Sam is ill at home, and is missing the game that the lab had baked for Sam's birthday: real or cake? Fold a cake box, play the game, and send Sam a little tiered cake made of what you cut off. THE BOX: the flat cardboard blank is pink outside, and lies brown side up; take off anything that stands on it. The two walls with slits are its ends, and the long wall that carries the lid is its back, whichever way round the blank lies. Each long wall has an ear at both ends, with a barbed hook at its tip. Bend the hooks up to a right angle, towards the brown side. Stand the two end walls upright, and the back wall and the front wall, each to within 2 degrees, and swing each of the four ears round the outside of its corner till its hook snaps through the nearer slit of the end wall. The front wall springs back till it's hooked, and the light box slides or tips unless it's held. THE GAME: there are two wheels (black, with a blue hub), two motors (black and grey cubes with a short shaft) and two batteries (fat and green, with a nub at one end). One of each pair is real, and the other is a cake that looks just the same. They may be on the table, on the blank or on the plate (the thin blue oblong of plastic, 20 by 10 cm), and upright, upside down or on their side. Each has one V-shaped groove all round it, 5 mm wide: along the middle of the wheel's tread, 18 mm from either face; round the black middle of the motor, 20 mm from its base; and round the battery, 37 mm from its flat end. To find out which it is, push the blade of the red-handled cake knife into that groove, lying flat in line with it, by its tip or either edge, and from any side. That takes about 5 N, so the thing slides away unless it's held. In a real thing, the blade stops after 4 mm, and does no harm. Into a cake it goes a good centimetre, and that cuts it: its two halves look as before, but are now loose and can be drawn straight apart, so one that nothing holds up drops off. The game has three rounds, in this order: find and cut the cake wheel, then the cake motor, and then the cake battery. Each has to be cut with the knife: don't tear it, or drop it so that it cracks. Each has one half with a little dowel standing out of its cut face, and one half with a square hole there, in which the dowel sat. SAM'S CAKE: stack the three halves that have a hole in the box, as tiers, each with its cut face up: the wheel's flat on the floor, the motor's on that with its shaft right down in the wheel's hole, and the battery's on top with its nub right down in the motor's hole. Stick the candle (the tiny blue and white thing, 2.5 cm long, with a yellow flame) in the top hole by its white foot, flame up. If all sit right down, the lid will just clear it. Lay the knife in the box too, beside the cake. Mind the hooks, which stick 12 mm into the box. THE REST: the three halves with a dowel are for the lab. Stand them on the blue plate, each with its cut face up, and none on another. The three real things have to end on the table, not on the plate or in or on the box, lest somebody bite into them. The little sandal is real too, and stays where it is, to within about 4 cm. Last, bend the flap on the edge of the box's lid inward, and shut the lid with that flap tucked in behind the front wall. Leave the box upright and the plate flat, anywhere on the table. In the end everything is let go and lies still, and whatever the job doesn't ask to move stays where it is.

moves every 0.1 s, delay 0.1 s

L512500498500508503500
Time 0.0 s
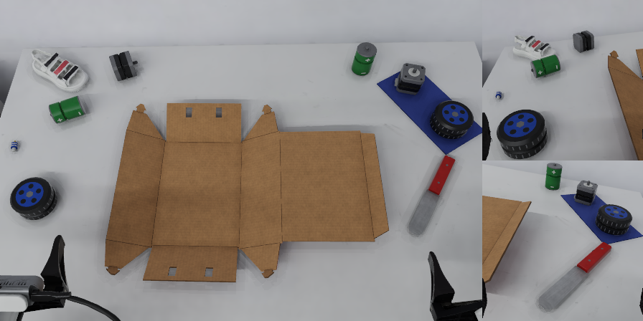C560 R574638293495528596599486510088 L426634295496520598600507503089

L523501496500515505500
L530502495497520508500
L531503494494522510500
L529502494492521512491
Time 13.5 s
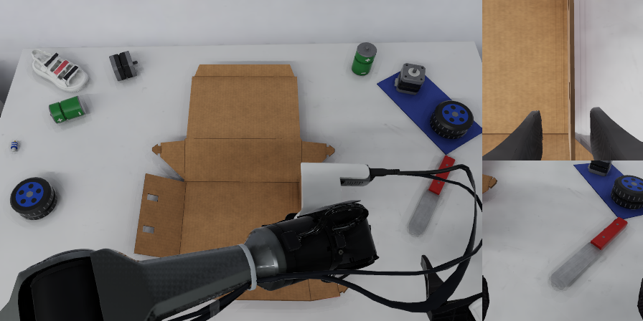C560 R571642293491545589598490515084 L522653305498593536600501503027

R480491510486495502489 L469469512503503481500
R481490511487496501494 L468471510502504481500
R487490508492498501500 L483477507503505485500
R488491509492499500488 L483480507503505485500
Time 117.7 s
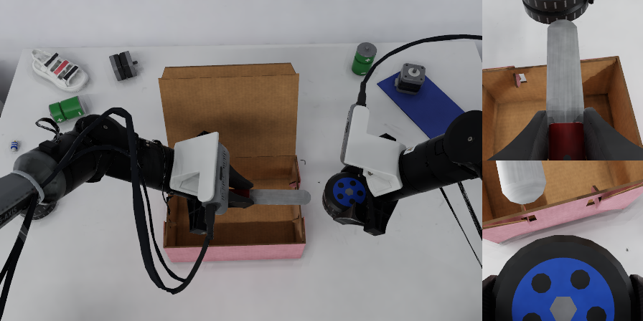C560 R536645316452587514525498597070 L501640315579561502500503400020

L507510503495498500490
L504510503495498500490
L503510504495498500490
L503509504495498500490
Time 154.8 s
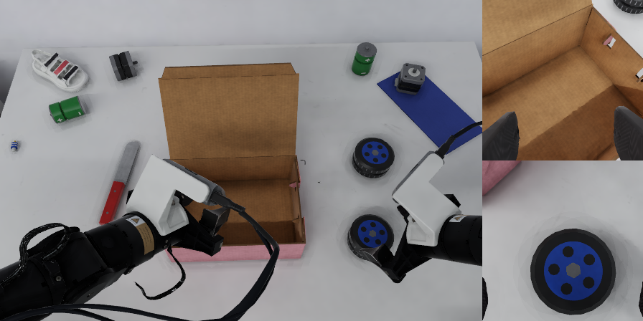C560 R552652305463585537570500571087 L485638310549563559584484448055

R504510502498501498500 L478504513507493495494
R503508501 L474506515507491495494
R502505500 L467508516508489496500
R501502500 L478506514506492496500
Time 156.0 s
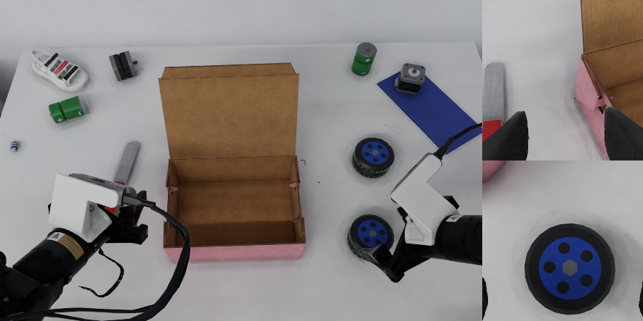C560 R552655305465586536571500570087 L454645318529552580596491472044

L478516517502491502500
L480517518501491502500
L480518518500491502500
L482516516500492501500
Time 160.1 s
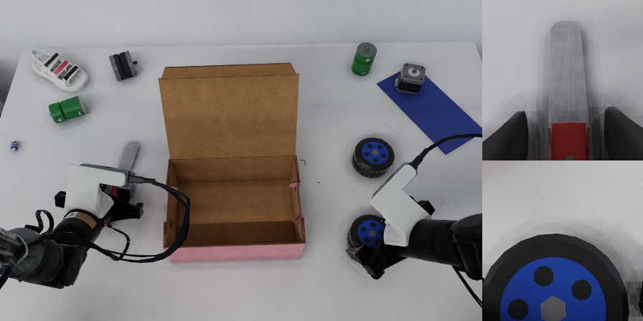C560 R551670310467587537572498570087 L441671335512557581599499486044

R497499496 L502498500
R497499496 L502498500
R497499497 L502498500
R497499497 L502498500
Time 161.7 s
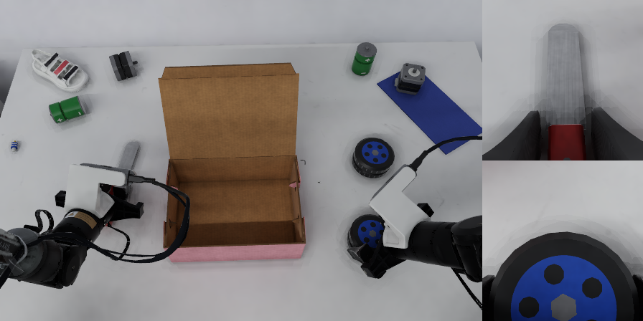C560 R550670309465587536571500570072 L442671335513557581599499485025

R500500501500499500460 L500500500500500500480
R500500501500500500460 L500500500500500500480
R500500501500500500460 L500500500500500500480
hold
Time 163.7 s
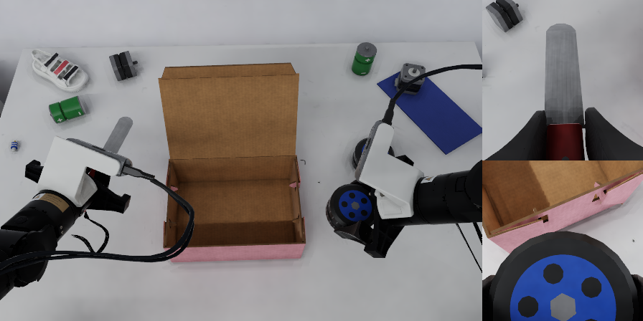C560 R536643310447581525538496593070 L445639327516556582593519469022

R465477508506485505490 L519473474497516508490
R461478509506484506490 L520475473497518508490
R465481508506486506490 L518482477497516507490
R461482508506486506490 L520487475496518506490
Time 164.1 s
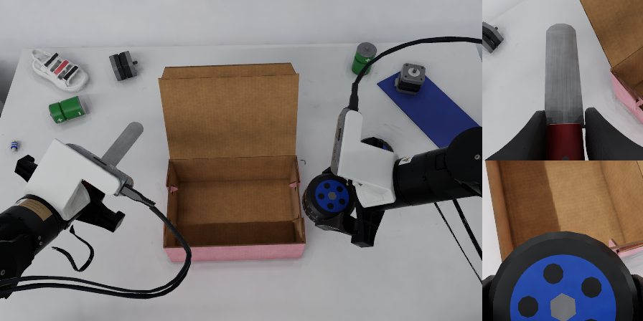C560 R527637312441579517518492598070 L450628319524558578585527454022

R457482508506484507490 L522489473494519505490
R463484507505488507490 L519493478495516504490
R460485506506487508490 L520495477494517502490
R456485506506485508490 L522497475493519501490
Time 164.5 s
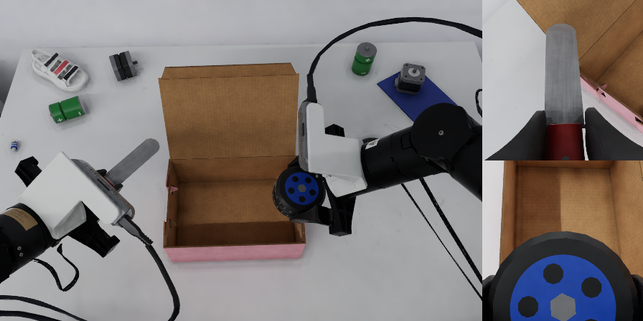C560 R516635313437577509500489599070 L455623310534562571573530438022

R461485506506488508490 L520499479494517501490
R465485505505489508490 L521500476493518500490
R467485504504490508490 L522502474492519499490
R474485504504494507490 L519503479492516499490
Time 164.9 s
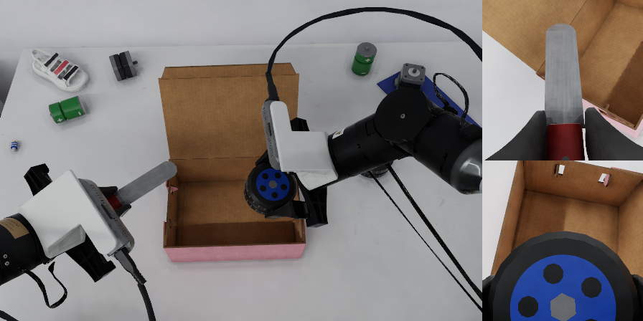C560 R506635315434575501484485598070 L460622303545565561559530425021

R482485502503498507490 L519503481492515498490
R488485501502500506490 L518503483492514497490
R490484501502501506490 L521504490493510496490
R491484501501502506490 L523505497493507496490
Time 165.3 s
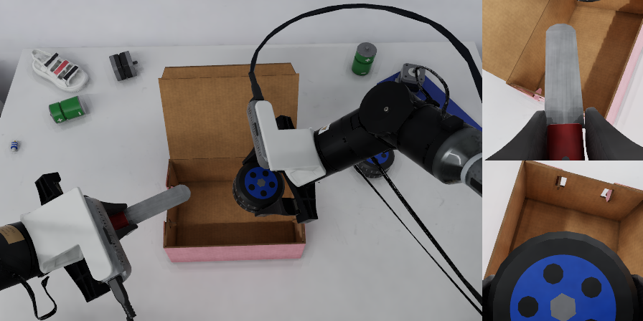C560 R503636315433575498479484596070 L463621297552568552546529416021

R491485501501502506490 L522505502493503496490
R493487501501502505490 L517504504494501496490
R495489501502501504490 L514506505494500497490
R498492501502501502490 L514507505494500497490
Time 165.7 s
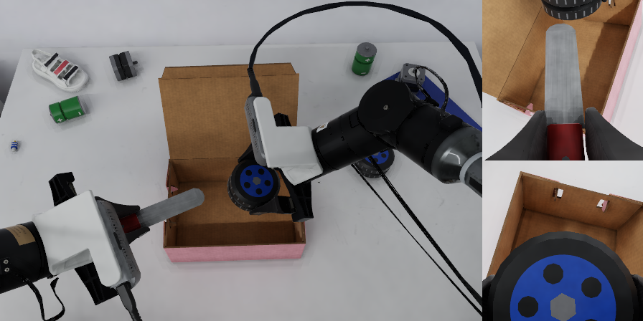C560 R501634315431572498480484597070 L467621297555567550543529415021

R499495501 L515507506494500498490
R500498502 L515507506495500498490
L515507506495500498490
L512507505495500498490
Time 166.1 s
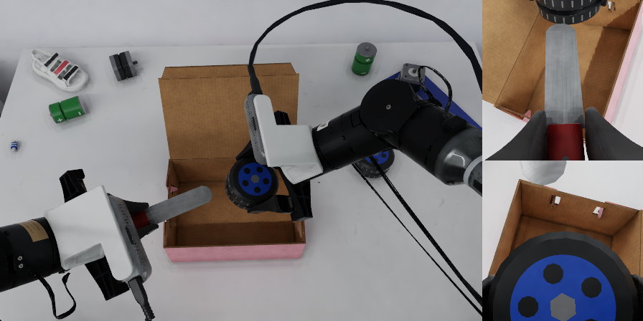C560 R500632315430571499481482596070 L469621298555567550544528414021

L510506504495500498490
L508505502495500498490
L507505502495500498490
L507505502495501499490
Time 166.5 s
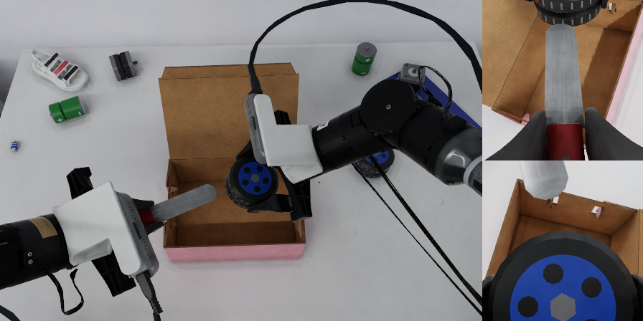C560 R500632315430571500481482596070 L470622299555567549544527414021

L507506501495501499490
L506504500496501498490
L505502499497501498490
L503501499
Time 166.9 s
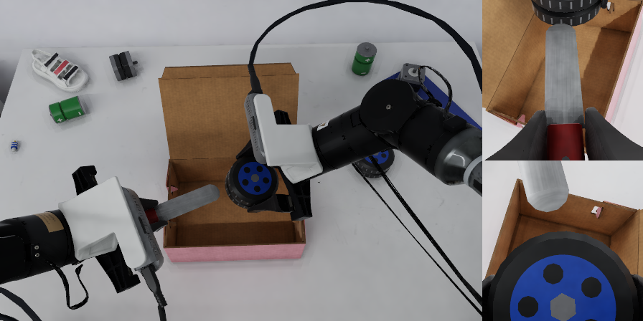C560 R500632315430571500481482596070 L472623300555569547544524413021

hold
hold
hold
hold
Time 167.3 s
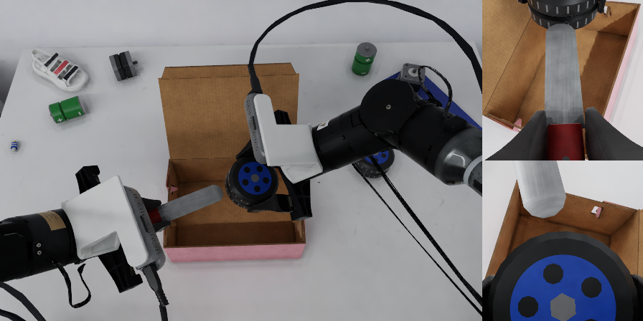C560 R500632315430571500481482596070 L472623300556568546544523413021

L501504500500501499490
L502506501500501498490
L503509502500502497490
L503510502500502497490
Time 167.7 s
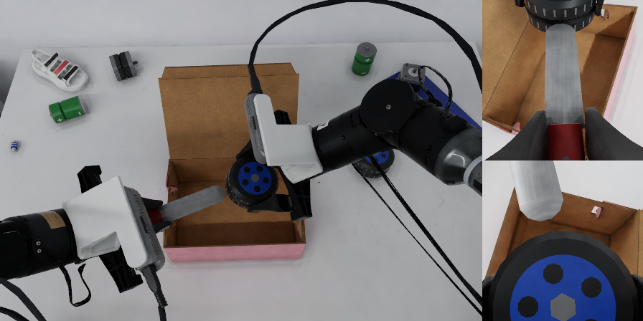C560 R500632315430571500481482596070 L473624300558567545542522412021

L502508502
L502505502
L501504501
L500504501
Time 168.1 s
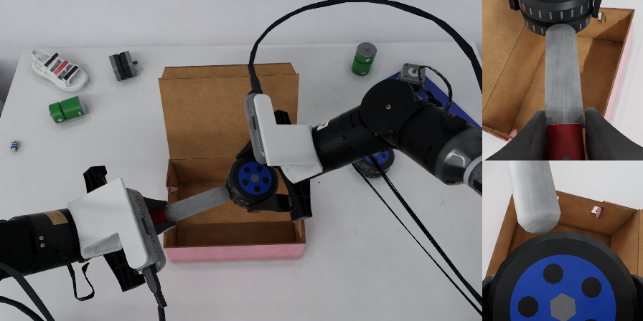C560 R500632315430571500481482596070 L474625300560566545541522412021

L500504500
L501504500
L502504501
L503504501
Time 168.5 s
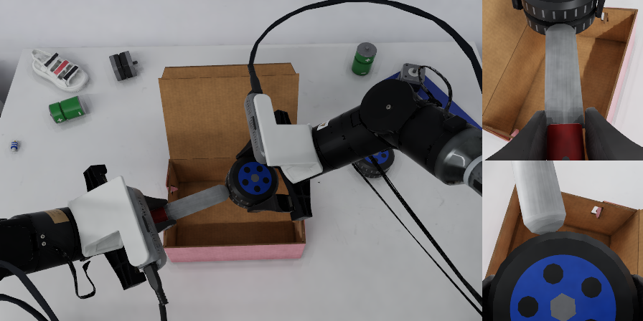C560 R500632315430571500481482596070 L474625301560566545541523412021

L503503500
L502503499
L501502499
L500502499
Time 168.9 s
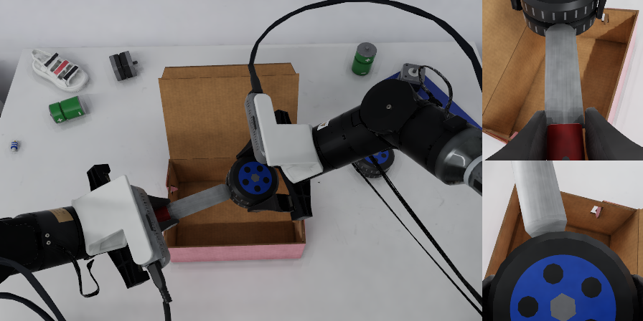C560 R500632315430571500481482596070 L475626301560566545542522412021

L500502499
L500502499
L500502499
L500502499
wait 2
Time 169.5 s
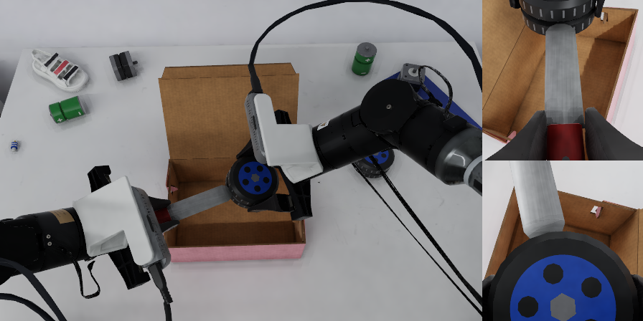C560 R500632315430571500481482596070 L475626301560566545542522412021

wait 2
L501500500
L502500501
L503500501
R498499497 L504500503
R497498495499499501490 L505500504501499500490
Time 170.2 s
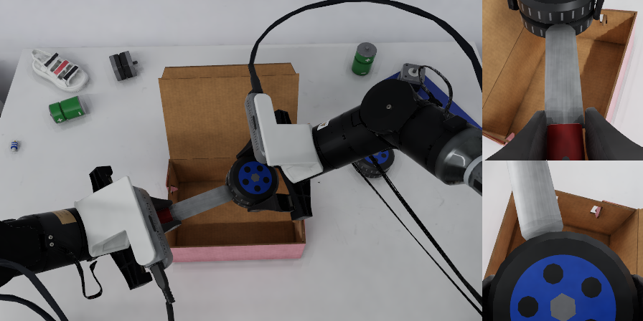C560 R501632316430571500481482596070 L476626301560566545542521412021

R495497494499498501490 L505500504
R494497492498497502490 L506499504
R493496490498497502490 L505499505501500500490
R492495488497497503490 L505499505
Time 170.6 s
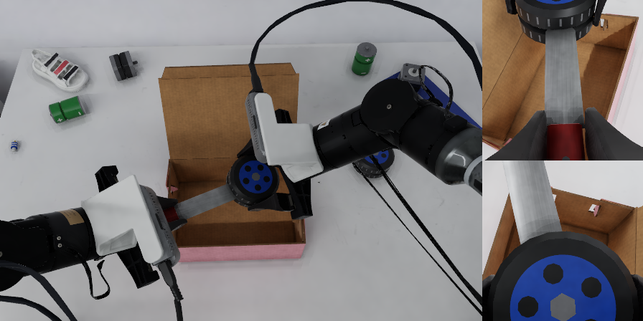C560 R501632316430571501482481596070 L477627302561565545543521412021

R492495488497497503490 L504499505
R492496489497497502490 L503498504
R492496489497497502490 L502498503
R492495488497497503490 L501498503
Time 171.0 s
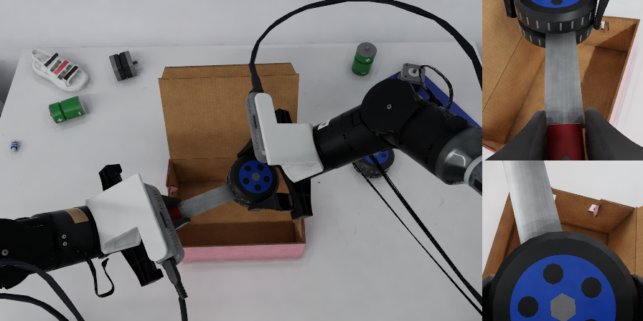C560 R501632316430571501482481596070 L478627302561565545543521412021

R492496489497497503490 L501498503
R493496489497497502490 L501498503
R493496489497497502490 L501498502
R495497491498497501490 L500499502
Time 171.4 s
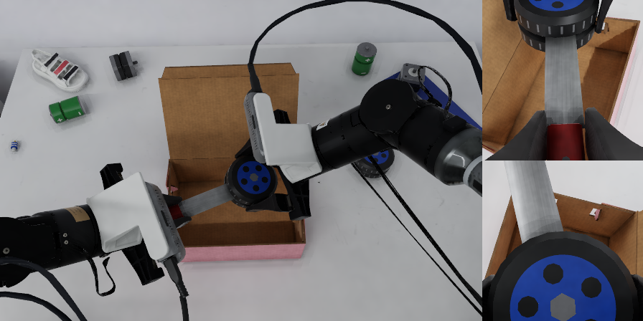C560 R500632315429571500481482597070 L478627302561565545543521412021

R497498493499497501490
R497498493499498501490
R498498494 L496498499
R500499496 L493498498502501501490
R502500499 L490498496
R505502502500499500490 L487499494
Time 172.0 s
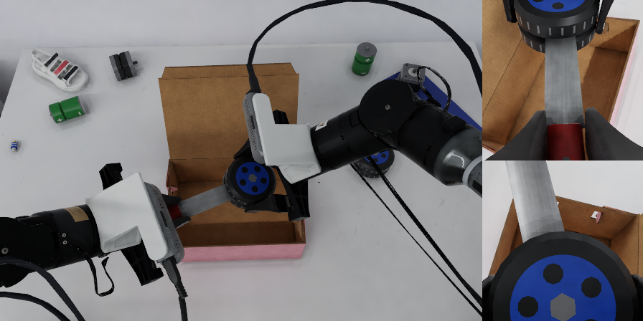C560 R499631315429570499481482597070 L478626302561565545542522412021

R506503503 L484499492
R506504503 L482500491
R507505505 L474499485
R508505506501501497490 L469498478
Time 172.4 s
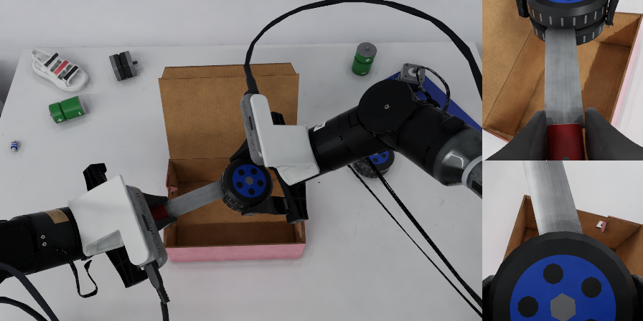C560 R498631313427569497480483596070 L473625301560564547543524413021

R508505502500509497490 L471501483497495500490
R508506498498518497490 L477505491494489499490
R507507495497524497490 L479508498492483497490
R507509494496526497490 L477511501491480498490
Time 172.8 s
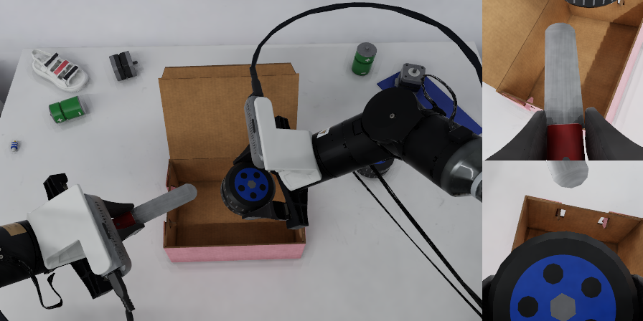C560 R499630311428569501488486598070 L463624299556565551551522417021

R508513501496527497490 L476511503492478498490
R509517509497527497490 L475510506493477498490
R509519517498528497490 L475509507494477498490
R509519521499528497490 L474509507494478499490
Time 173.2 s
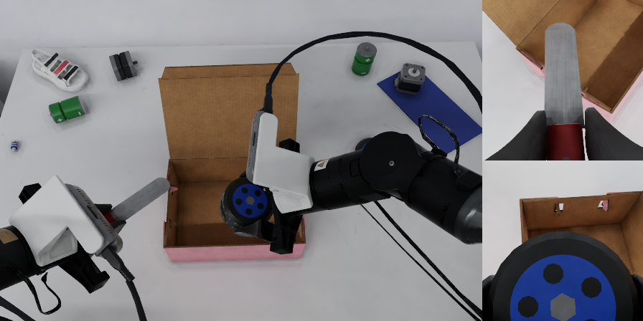C560 R499633307431571514514493599070 L456627300544569558570514430021

R509518523499528497490 L474509507495478499490
R509516524500527497490 L473509507495477500490
R509515525501527497490 L473508508495477500490
R508515526502526497490 L472507509495477500490
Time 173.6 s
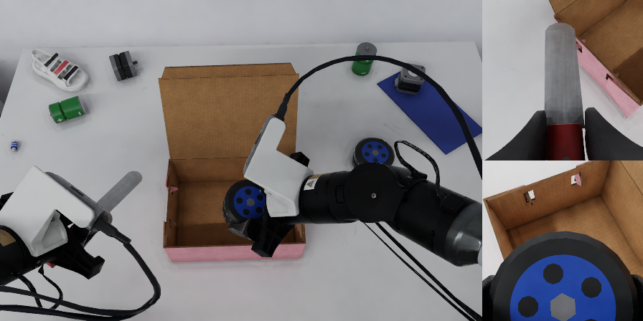C560 R500638309439574527541501591070 L448630302530573561585508449021

R507515527502526497490 L472507509496477500490
R505515527503525497490 L472506510496478501490
R503513527504524498490 L472505511497478501481
R499508528506523499490 L471505512497478502481
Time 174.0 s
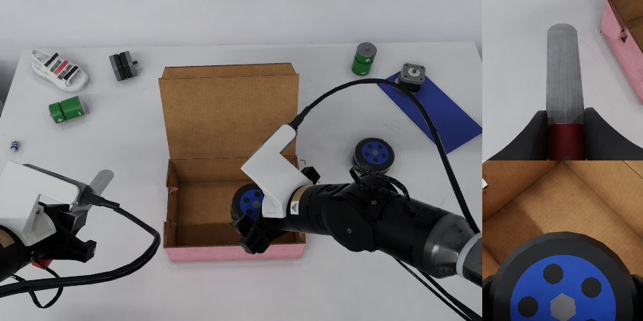C560 R503645311454581536567504574070 L441632303516577562596503472020

R494504528506521501490 L479501510499485503481
R492504526506520501490 L486498508501493503490
R493506523505518501490 L491497506502499504490
R493507521504518500490 L493497504502500504490
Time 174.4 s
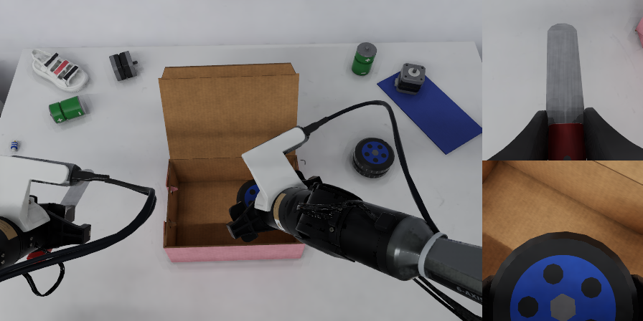C560 R504650316471584546587504549070 L436634305507580559599501488020

R494507521504517499490 L494496504503500504490
R494508520503516499490 L494496504503500504490
R496508521503516498490 L495497504502500503490
R497508521503516497490 L497497503
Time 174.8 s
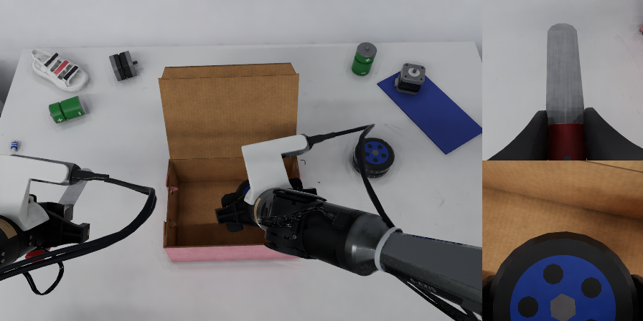C560 R504654318484586549597505522070 L435634305505580560599502488020

R498508521503516497490 L498498502
R499507522503516496490
R500508522503517496490
R502508522503518496490
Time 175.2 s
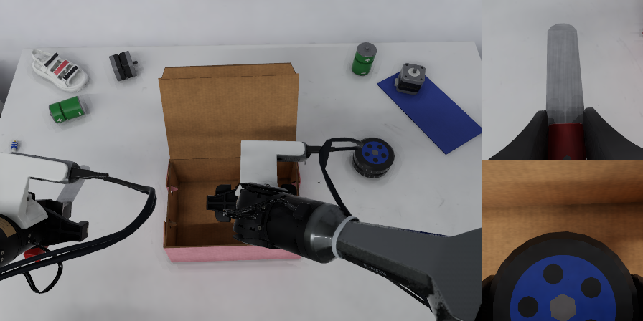C560 R502659321498589546600504497070 L435633306505579561599503488020

R503508519505510496490
R503507518506502496490
R503507517507496496490
R502505517508494496490
